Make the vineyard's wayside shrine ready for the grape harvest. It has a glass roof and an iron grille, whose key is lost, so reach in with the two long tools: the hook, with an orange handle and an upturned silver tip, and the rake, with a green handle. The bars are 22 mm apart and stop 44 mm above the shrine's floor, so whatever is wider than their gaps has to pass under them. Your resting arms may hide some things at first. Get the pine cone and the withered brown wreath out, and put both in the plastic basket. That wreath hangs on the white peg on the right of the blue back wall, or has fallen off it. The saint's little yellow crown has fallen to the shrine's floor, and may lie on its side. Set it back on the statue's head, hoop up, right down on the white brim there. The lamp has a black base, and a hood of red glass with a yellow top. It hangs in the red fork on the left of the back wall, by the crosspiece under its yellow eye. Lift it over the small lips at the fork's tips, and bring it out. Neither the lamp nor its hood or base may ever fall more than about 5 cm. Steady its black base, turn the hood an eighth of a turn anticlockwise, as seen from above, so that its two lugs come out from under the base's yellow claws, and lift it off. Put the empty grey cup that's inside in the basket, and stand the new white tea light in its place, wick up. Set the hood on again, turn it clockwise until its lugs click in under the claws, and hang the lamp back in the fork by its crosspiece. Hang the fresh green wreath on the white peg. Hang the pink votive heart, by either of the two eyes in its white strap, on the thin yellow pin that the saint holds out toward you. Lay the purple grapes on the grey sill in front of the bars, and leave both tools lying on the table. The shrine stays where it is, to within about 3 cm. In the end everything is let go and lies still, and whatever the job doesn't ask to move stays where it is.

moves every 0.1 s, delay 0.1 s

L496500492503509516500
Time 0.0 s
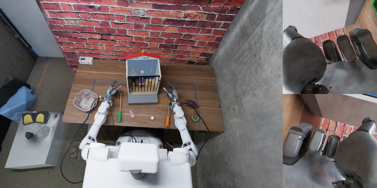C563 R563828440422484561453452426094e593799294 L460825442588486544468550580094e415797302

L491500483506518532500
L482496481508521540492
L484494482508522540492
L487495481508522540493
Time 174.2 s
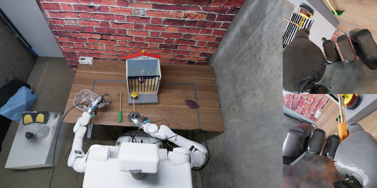C563 R493825376496543590600500504025e606792291 L440828405588541525473500596039e403794277

R500504505
R499500504
R499499504
R499500506
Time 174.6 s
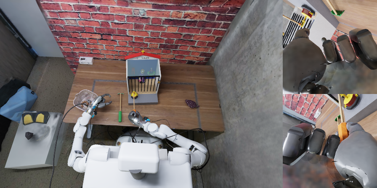C563 R493827377496543590600500504025e605792292 L440828405588541525473500596039e403794277

R499501506
R499499503
hold
hold
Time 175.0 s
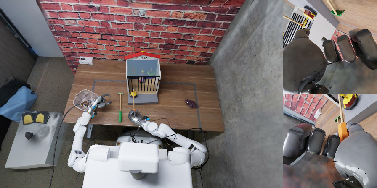C563 R493827379496543590600500504025e605792293 L440828405588541525473500596039e403794277

hold
hold
hold
hold
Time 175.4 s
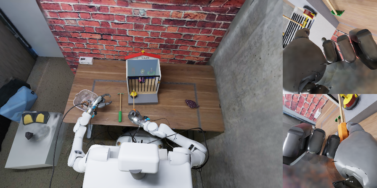C563 R493827379496543590600500504025e605792293 L440828405588541525473500596039e403794277

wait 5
R501500503
R501500505
R500500508
R500500508
R500500506
R500500506
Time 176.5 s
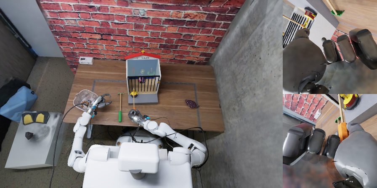C563 R493827381496543590600500504025e604792294 L440828405588541525473500596039e403794277

R499500507
R499500506
R500500506
R499500507
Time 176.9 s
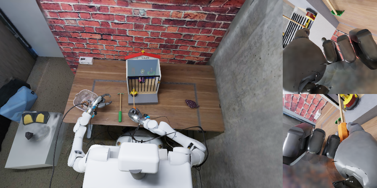C563 R493826383496543590600500504025e604792296 L440828405588541525473500596039e403794277

R500500507
R500500507
R500500507
R499500506
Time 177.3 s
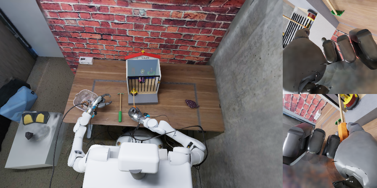C563 R493827385496543590600500504025e603792297 L440828405588541525473500596039e403794277

R499500507
R499500507
R500500506
R500500506
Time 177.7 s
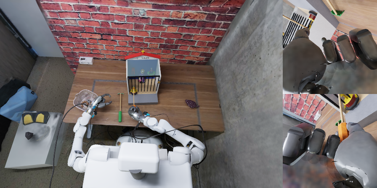C563 R493826388496543590600500504025e603792298 L440828405588541525473500596039e403794277

R500500507
R500500506
R500500507
R499500507
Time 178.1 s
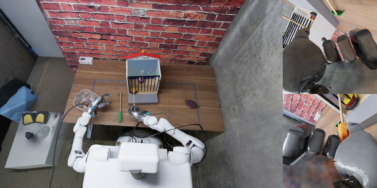C563 R493826390496543590600500504025e602792300 L440828405588541525473500596039e403794277

R499500506
R500501503
hold
hold
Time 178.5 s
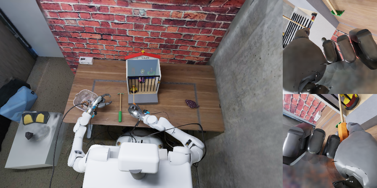C563 R492826392496543590600500504025e601792301 L440828405588541525473500596039e403794277

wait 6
R500499508
R500499515501500500490
R500489515
R500481512502501500490
R498473508
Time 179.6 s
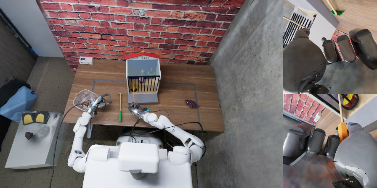C563 R493825396496543590600500504025e601791303 L440828405588541525473500596039e403794277

R499470506
R499468505
R500467506
R500467505
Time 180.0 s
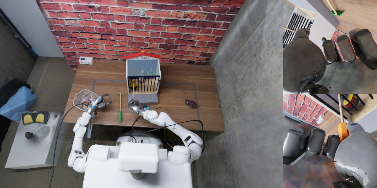C563 R492814398497542591600500504025e599790308 L440828405588541525473500596039e403794277

R499468505
R499468506e496491518
R500468506e495490519
R500470508
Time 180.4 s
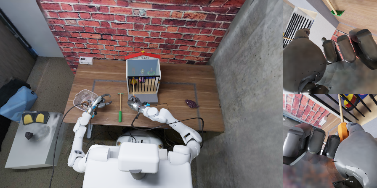C563 R492803399496542591600500504025e597787313 L440828405588541525473500596039e403794277

R499474510
R499478511
R500481513
R500488509e499490512
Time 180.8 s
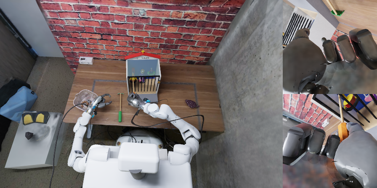C563 R492794403496542591600500504025e595785319 L440828405588541525473500596039e403794277

R501495505e502493506
hold
R501503499
R501502499
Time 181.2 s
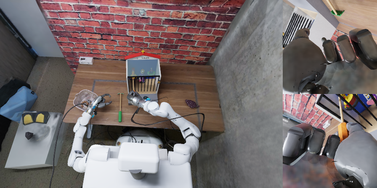C563 R491791405496541591600501504025e595783321 L440828405588541525473500596039e403794277

R501503499
R501502499
hold
hold
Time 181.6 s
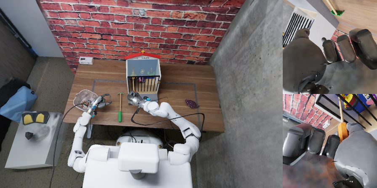C563 R492791404496541591600500504025e595783321 L440828405588541525473500596039e403794277

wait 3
R499500506
R499500512
R498500516
R497498515
R496498514
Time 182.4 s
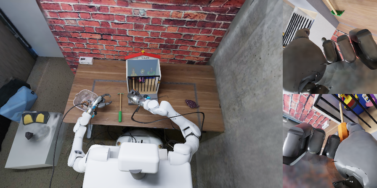C563 R492792408497542591600500504025e595781323 L440828405588541525473500596039e403794277

R496498514499500500490e498491510
R497499512e499491509
R497499511
R498504506
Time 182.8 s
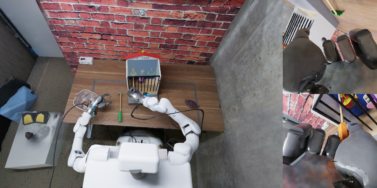C563 R491792413497543590600500503025e595779326 L440828405588541525473500596039e403794277

R499507503
R499509500
R500511500
R500507500
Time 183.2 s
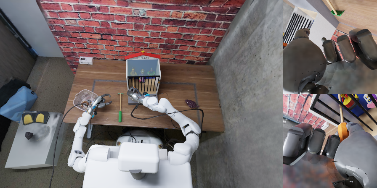C563 R491795414497542591600500504025e595779325 L440828405588541525473500596039e403794277

R500503500
hold
hold
R500503497
R501506493
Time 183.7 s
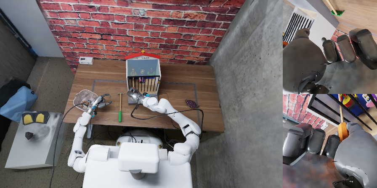C563 R491796414497542591600500504025e595780325 L440828405588541525473500596039e403794277

R501508489
R501508488
R501506484
R502506480
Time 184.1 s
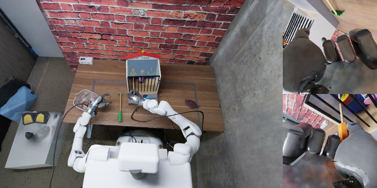C563 R491798410497542591600500503025e597781322 L440828405588541525473500596039e403794277

R502504472
R504503468
R502501479
R501501492
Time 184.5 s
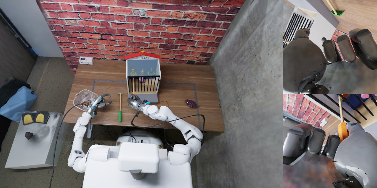C563 R492800400497543590600500504025e599784317 L440828405588541525473500596039e403794277

hold
hold
R501499501
R501499501
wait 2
R503501476 L500488494500502506500
R505503452 L501475488499504511500
R505508436 L501465484500506513500
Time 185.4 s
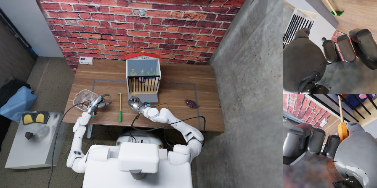C563 R493800394498542591600500502025e601785313 L439826404586545523474499597039e401792275

R507509436 L501466483500506514500
R523516457498501500490 L500467483499505514500
R537522475 L501467483499505514500
R549527491500503499490e553460457 L501467483499505514500
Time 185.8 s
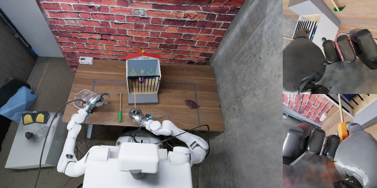C563 R498804374497543590600501503025e609785298 L439813398578560517482496598039e392783267

R550528492500504499490 L501467483499505514500
R549529491499503499490 L501466484500505513500
R549530491498503499490 L501466484500505513500
R551531493498503499490 L500479490500503508500
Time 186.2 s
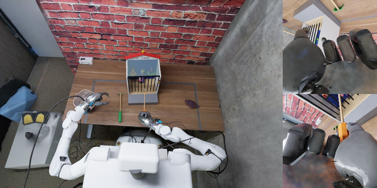C563 R517813371501542591600501498025e626767282 L439801392567574512489494599039e387774263

R551532493499503499490 L501490496500502503500
R550533495499503498490e506471471
R548535495498503499490
R552536500499504500490
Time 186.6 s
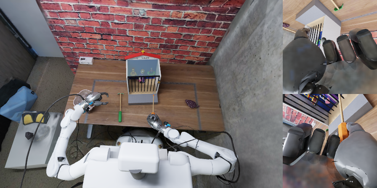C563 R534823369505542591600500495025e632751274 L439797390563577510492493599039e385771262

R557541503499505499490e498513460
R554544505498505498490e496526461
R547539510498506500490
R543534515500505501490
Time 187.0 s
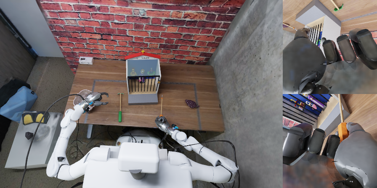C563 R554837370510543590599499490025e630755262 L439797390563577510492493599039e385771262

R542535515500504500490e490529483
R532537511499503500490e487534484
R523537508499504501490
R510530504
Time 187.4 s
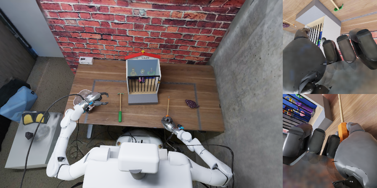C563 R568851374514543589599499485025e627764257 L439797390563577510492493599039e385771262

R502524501
R498513501500500500528
R498505501500500500528
R499500500500500501522
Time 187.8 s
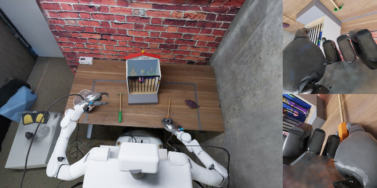C563 R570858375515543589599499484034e624771256 L439797390563577510492493599039e385771262

R499501499500500501505
R499502498
R500502499
hold
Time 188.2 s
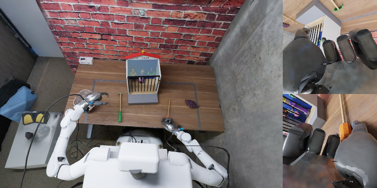C563 R570858375515543589599500484047e624770256 L439797390563577510492493599039e385771262

R501479499500501501500
R502456498500502502500
R516454510498514511513
R531466519496527519513
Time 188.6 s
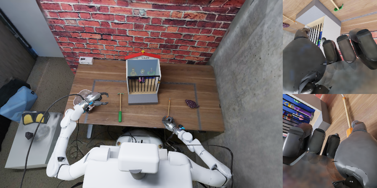C563 R571848376517544588598505479050e626766255 L439797390563577510492493599039e385771262

R542479525495535524519e486521474
R542481528495537527514e481529480
R543482531495538528516
R543480534496537528510
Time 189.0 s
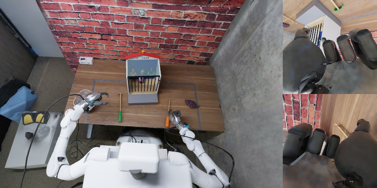C563 R587841384538560570570531435072e621772248 L439797390563577510492493599039e385771262

R542484534496537527511
R542488534496537527508
R538494532497535526510
R538499531497534525507
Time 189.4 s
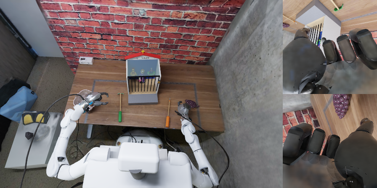C563 R605837395542580544513543410086e611786253 L439797390563577510492493599039e385771262

R537503531496534525500
R537504532497534525500
R537505532497534525500
R537506531496534526500
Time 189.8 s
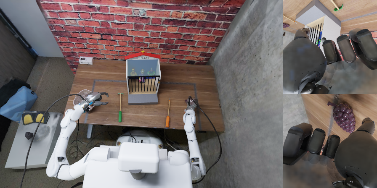C563 R621841404527594522456532416090e601798269 L439797390563577510492493599039e385771262

R522501522499520515500
R508494513501506505500
R501498502
hold
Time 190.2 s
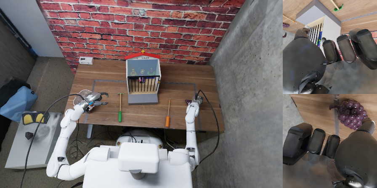C563 R629841410514598516433521429090e595800284 L439797390563577510492493599039e385771262

hold
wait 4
R500513500500503500500
R499525499500506500500
R495533499500507500500
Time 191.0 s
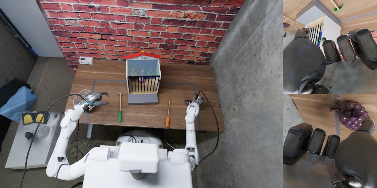C563 R630844410515598515431521431090e594801284 L439797390563577510492493599039e385771262

R494533500500507500500
R496526501500504500500
R497520501
R499509501500500500460
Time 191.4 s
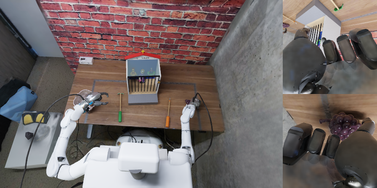C563 R629856410516598514426521436090e588803286 L439797390563577510492493599039e385771262

R498503500500500500460
R498499501500500500460
R497499501500500500460
R498499502501500500460
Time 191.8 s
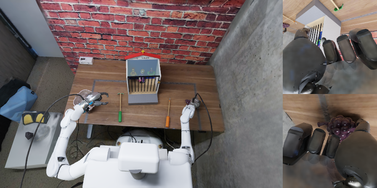C563 R629857409516598513425521437069e588803286 L439797390563577510492493599039e385771262

R498499502501500500460
hold
hold
hold
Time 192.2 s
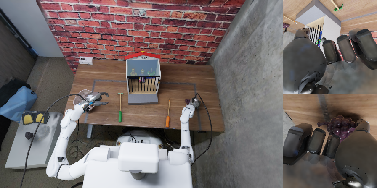C563 R629857410516598514425521437069e588803287 L439797390563577510492493599039e385771262

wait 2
R498481500
R497462500
R490453501501497499490
R483455500501495499490
R467468498501491499490
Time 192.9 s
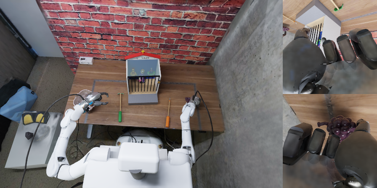C563 R625844410515598514427520435069e590803286 L439797390563577510492493599039e385771262

R455479496501487499490
R447490494500485500490
R447492494500486500490
R446492495500486499490e506498493
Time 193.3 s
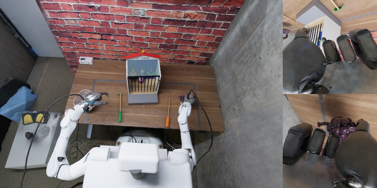C563 R607835410513598518438522424069e591803282 L439797390563577510492493599039e385771262

R446491495500485499490e507498495
R446491495500485499490
R446492495500485500490
R446494496500485500490
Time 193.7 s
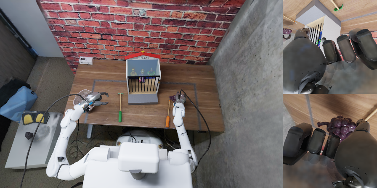C563 R589832409510597521452523415069e592803280 L439797390563577510492493599039e385771262

R446496497500485499490
R445499500500485499490
R445501502500485500490
R446504504500485500490
